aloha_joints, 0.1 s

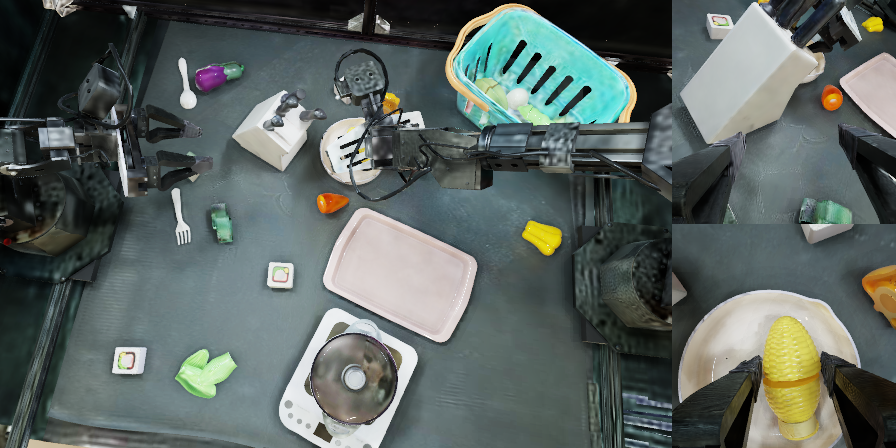R joints -14 23 13 -38 36 75, 189 -9 29, 44 26 -86, 49 -87 -1, 38. L joints 25 -44 82 6 -16 -25, 108 223 125, 35 -85 -40, -81 -49 33, 62. Camera -139 -1 699, 26 2 -96, 12 -99 1
[0.437, -0.770, 1.435, 0.106, -0.288, -0.437, 1.00, -0.250, 0.401, 0.230, -0.658, 0.637, 1.309, 0.60]

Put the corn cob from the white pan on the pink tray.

[0.437, -0.770, 1.435, 0.106, -0.288, -0.437, 1.00, -0.244, 0.403, 0.231, -0.653, 0.644, 1.308, 0.49]
